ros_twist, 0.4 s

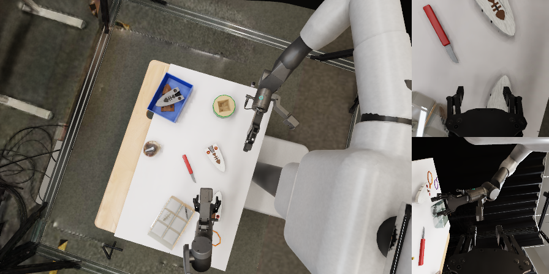R 196 -102 243, 10 99 11, 2 -12 99, 35. L 276 133 81, 4 -40 -92, -98 -17 3, 72. Camera 325 -62 927, 2 -6 -100, -97 -25 -1

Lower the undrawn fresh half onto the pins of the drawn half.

right_twist: {linear: {x: 0.000, y: 0.000, z: 0.000}, angular: {x: 0.00, y: 0.00, z: 0.00}}
right_gripper: {position: 0.036}
left_twist: {linear: {x: -0.056, y: 0.049, z: 0.002}, angular: {x: -0.24, y: -0.05, z: -0.23}}
left_gripper: {position: 0.072}
